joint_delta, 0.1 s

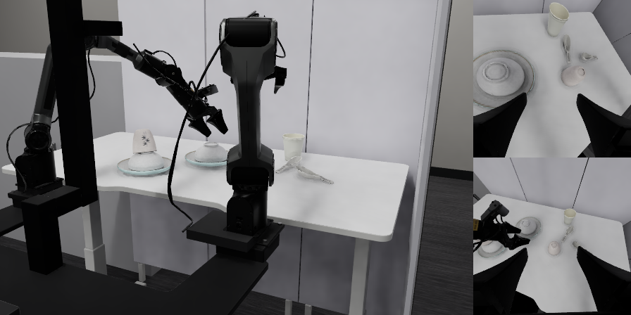R joints 20 64 -55 0 38 1, 306 -193 286, 72 28 -64, 33 -94 -3, 87. L joints -39 109 -75 -16 23 -5, 371 -29 136, 41 -47 -78, -44 -85 28, 85. Camera -818 -645 426, 88 40 -27, 42 -91 1

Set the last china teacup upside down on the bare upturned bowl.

R474467521492500508501 L418576420525484511499
